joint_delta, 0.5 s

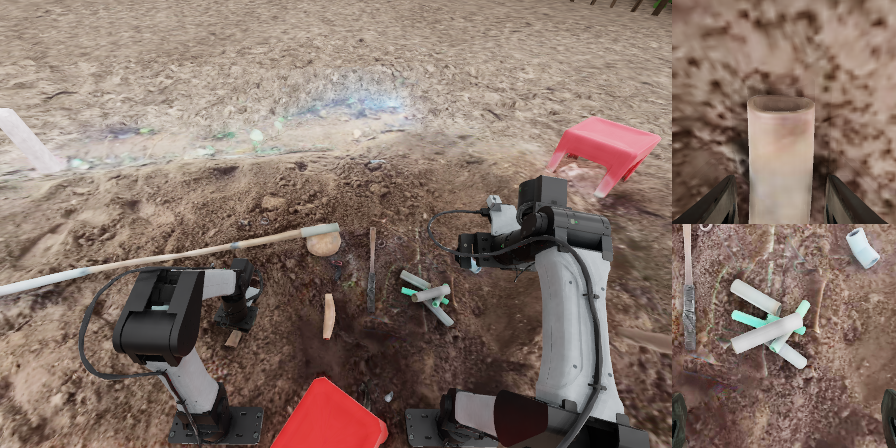R joints -13 77 97 -84 -7 -10, 271 -311 328, 45 1 -89, -2 -100 -3, 98. L joints -2 101 45 -38 -8 8, 240 282 -5, -7 15 -99, -18 -97 -13, 43. Camera -90 8 835, 66 -1 -75, 1 -100 2

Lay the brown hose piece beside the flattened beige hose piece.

L500500498500498501485
